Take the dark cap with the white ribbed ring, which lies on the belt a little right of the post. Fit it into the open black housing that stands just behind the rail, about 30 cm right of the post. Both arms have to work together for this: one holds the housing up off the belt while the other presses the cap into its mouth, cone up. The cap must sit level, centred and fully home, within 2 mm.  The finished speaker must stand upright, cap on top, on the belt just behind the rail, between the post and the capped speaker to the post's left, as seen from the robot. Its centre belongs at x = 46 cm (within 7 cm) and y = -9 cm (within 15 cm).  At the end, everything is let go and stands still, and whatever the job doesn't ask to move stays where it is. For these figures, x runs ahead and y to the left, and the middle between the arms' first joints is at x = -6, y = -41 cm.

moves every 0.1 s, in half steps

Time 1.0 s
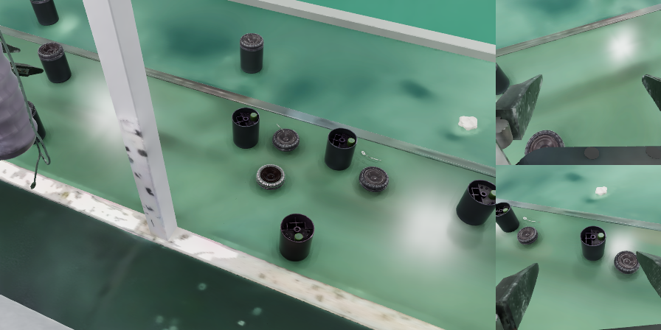C550 R607640348503560580600499496089e570598203 L398642440558559557570501429088e315602316

R486506501 L513506495499504498500
R472512505498496501500 L524512490501508497500
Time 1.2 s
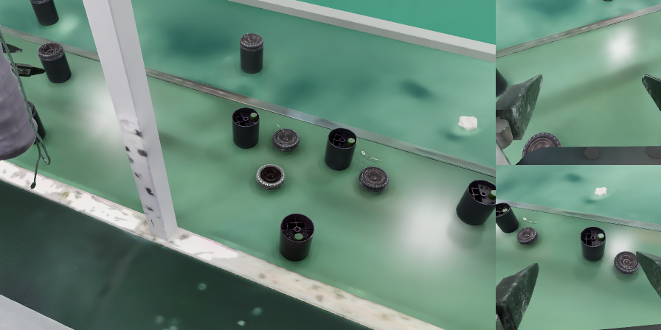C550 R606640348504560580600499497089e570598203 L400642440559558556569501427088e315601317

R447522508496492501500 L540522482501514497500
R435528509496492500500 L553530477500516496500
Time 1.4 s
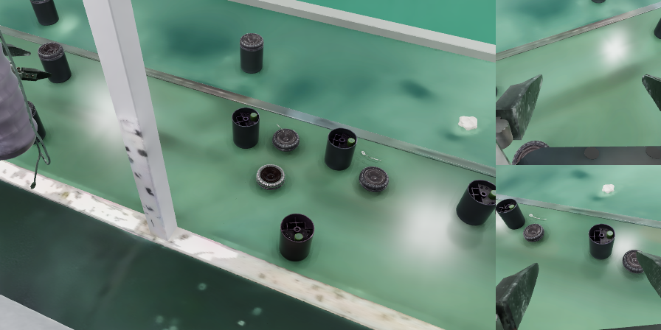C550 R601642349502561580600498499089e570598203 L405643438563556554565500424088e316600318

R435528509496492500500 L551532476500516496500
R435528509496490501500 L550534474500516496500
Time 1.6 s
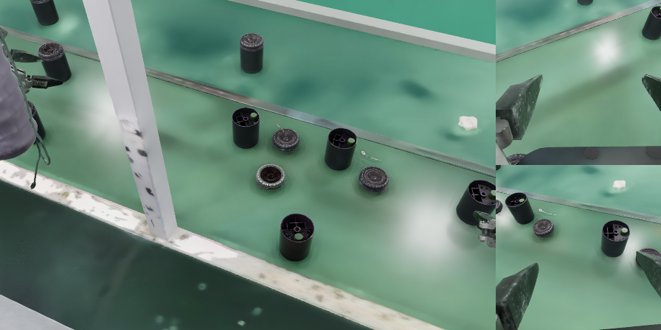C550 R595644350500561579600498502089e570598203 L410646436567554551560500420088e316596320

R433530510496490501500e503482503 L554534474500518496500
R426532510496490500500e506478504 L556538473500518496500
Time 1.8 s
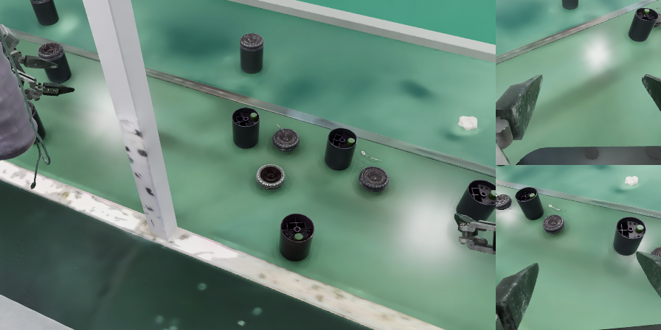C550 R588647351497562578600499505089e570596203 L417648434572552547555499416088e317591322

R450522505497494499500 L531530481499510498500
R450522505498494501500 L531534481499510498500
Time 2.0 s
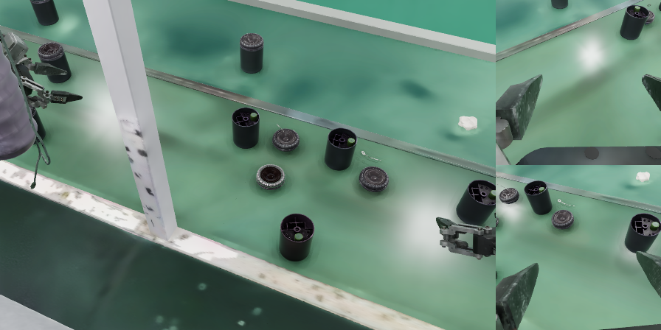C550 R583649352496563578600498507089e571595204 L420650432574551544552499414088e318586326

R441524509496492501500 L549530478500516496500
R425532511494490500500 L553542472499520498500
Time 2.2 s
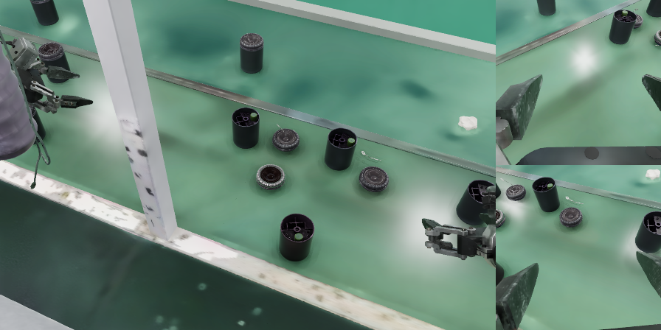C550 R578652353494564577600499509089e571594205 L426652430578549540546498411088e321579331

R451520507497494499500 L529534482499512498500e522478534
R448522506498492501500 L531532481499510498500e522490532
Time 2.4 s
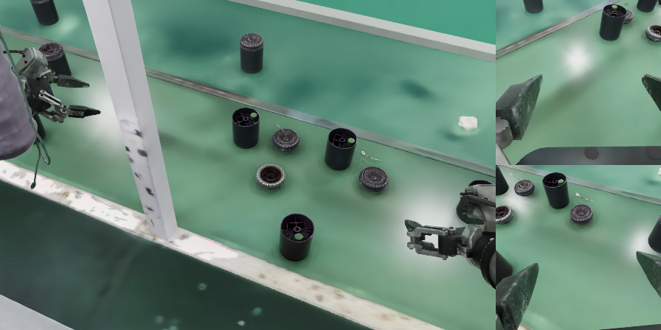C550 R573653354492564576599498512089e572593206 L429656428580548536542498409088e324576335

R440526507496492501500 L548526481502514495500
R426532508494490500500 L561532474502520495500
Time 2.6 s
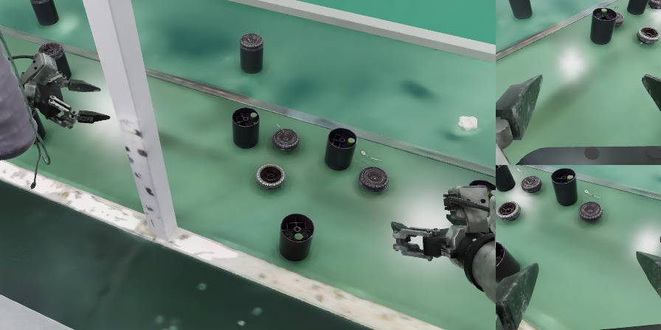C550 R567656355490565575599499514089e573592208 L435658426583546532537498407088e327574340

R450522505496494500500 L534526482499512498500
R450524505496494501500 L533526485499510498500
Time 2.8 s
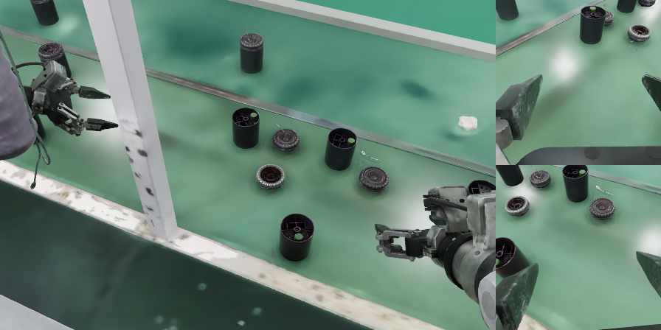C550 R562658356489566574599499516089e574590210 L439660424585545528533498406088e331573344

R441526509498492501500 L548524481502514495500
R424532509496490500500 L559532474502520495500
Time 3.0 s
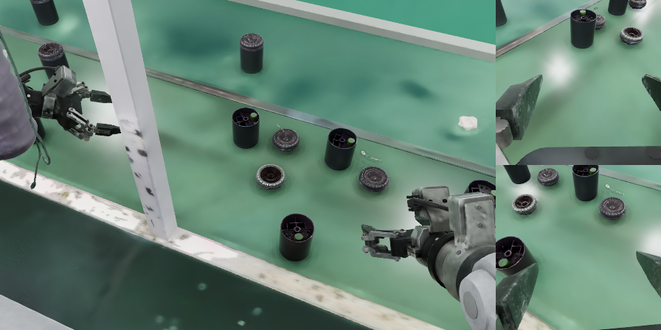C550 R558659357487566574598499518089e575589212 L443662422587543525529498404088e334572347

R449524503496494500500 L535524484500512496500
R449524503496492500500 L533524487501510497500
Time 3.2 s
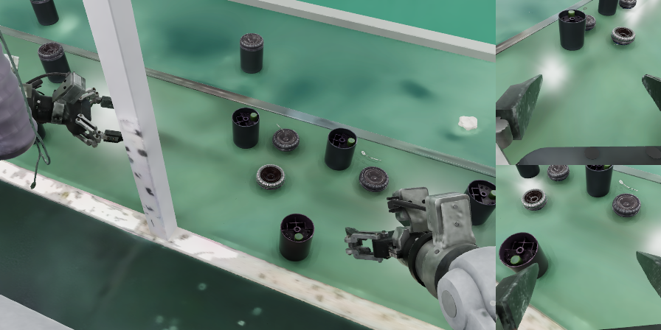C550 R551662357486567572598499521089e577586216 L448665420589541520523498403088e339573353

R442526506496492500500 L548528481502514495500
R425532506496490500500 L561530474501520493500
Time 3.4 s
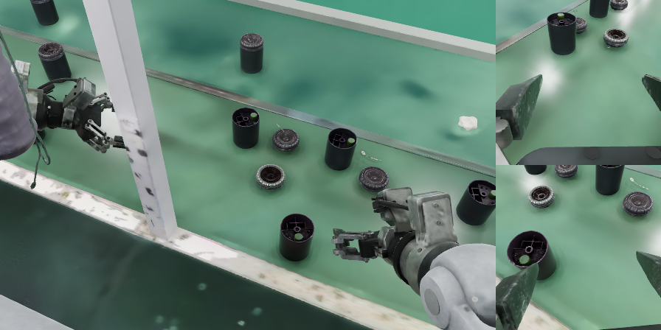C550 R545664359484568571597499523089e578585220 L454667417591539515517499401088e343574356

R449522503496492501500 L535524484501512497500
R457522500496494501500 L527520491501508497500
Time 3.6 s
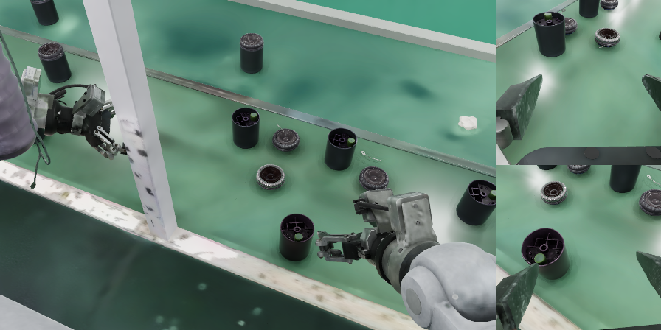C550 R541666359482569570597499526089e579583224 L457669416592538512513499401088e346576360

R461520505498496501500 L532516489500510496500e517528517
R456520503496494500500 L533518487501510497500e515530516
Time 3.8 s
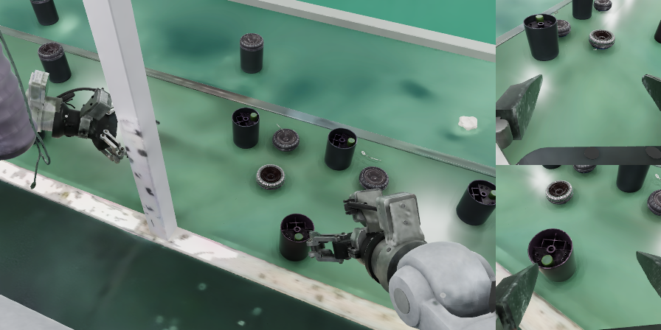C550 R537668360481569570596499527089e580581227 L460671414593537508509499400088e348578361

R464518501496494500500 L525514492501508497500
R470512501 L523510493501506497500
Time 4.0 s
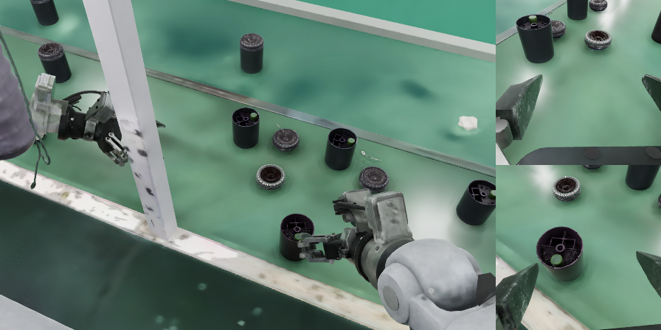C550 R534669360480570569596499528089e580580230 L463672413593536506506500400088e350580363

R478510500 L516508496
R482510499498498501500 L511506496499504498500
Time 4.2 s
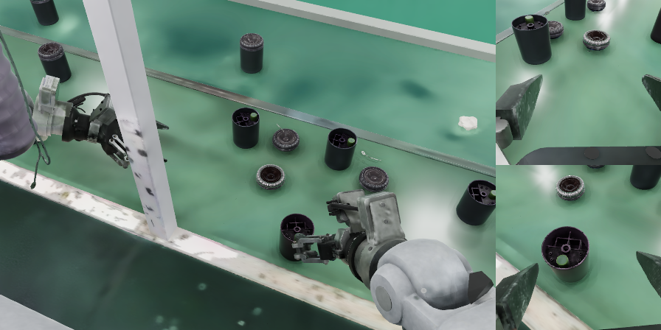C550 R532670360480570568596499529089e581580232 L464673413593536505505499400088e351581364

R485508500 L513504495e498522501
R486508501498498501500 L514506497502504499500e496526500
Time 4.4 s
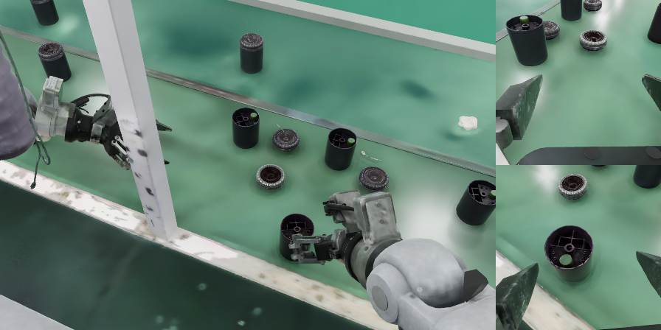C550 R531670360479570568596500529089e581580233 L466674412593535503503500400088e351582364

R483508500 L512504497
R484508502500498500500 L512506497501504497500
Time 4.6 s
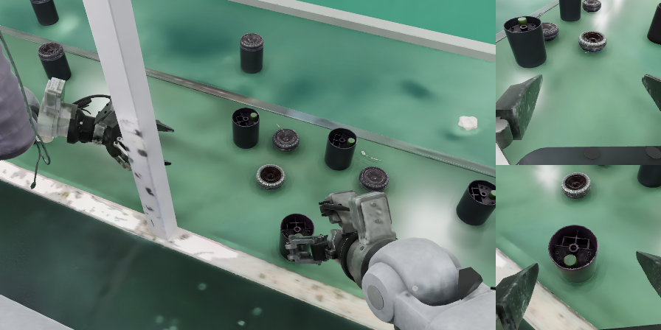C550 R529671361479571568595500530089e581579234 L467674412594535502502500400088e351584364

R489504500 L508504499
R495502498
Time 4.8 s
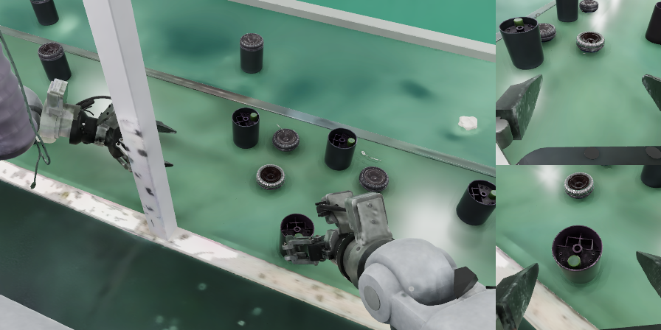C550 R528671361479570568595500530089e581579235 L467675412594534501501500400088e352585365

Le491508495
Le491508495
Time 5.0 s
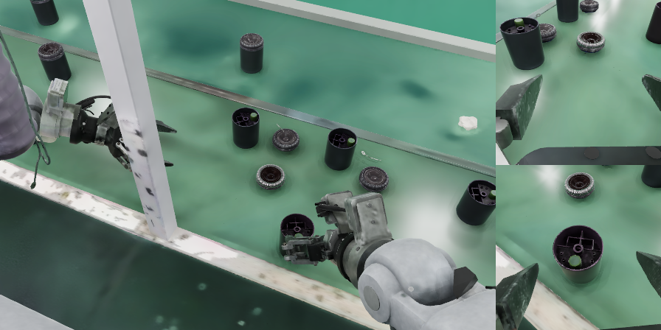C550 R528671361478570568595500531089e581579235 L467674412594534501501500400088e351585364

hold
hold
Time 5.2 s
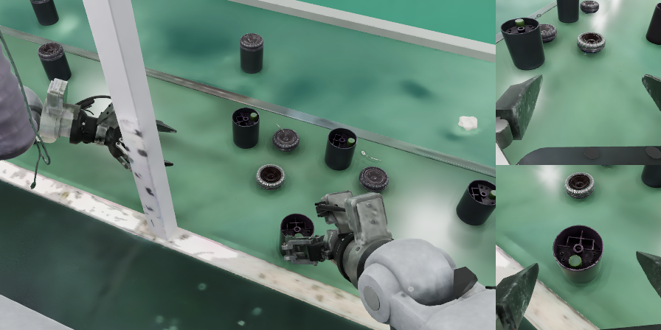C550 R528671361478570568595500531089e581579236 L467674412594534501501500400088e351586364

hold
R490522508
R483542516
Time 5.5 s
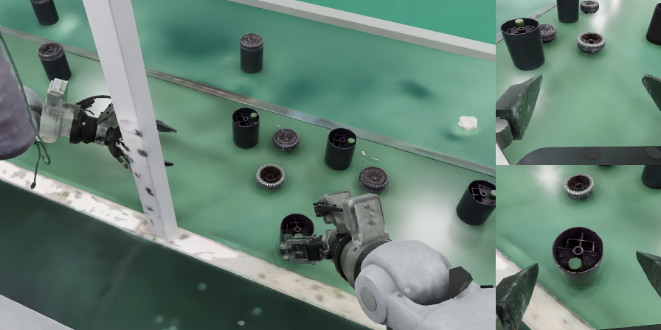C550 R527673362479570568595499530089e582579239 L468674412594534501501500400088e351586364

R477556524
R481558529
